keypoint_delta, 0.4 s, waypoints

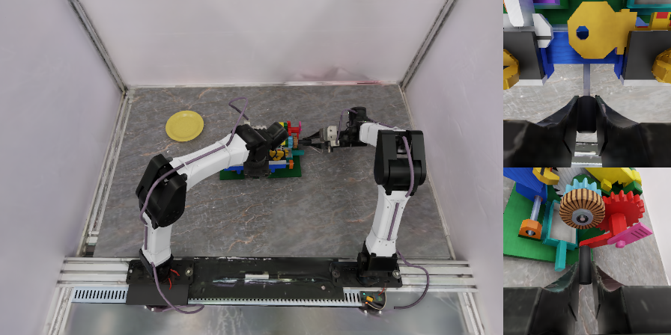R 163 895 590, -97 22 10, -2 -49 87, 15. L -13 865 445, -1 94 33, 100 0 3, 20. Camera 962, -3 88 48, 100 3 0

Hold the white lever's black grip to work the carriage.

R500487485500493514500509487 L500494507485498506524499507
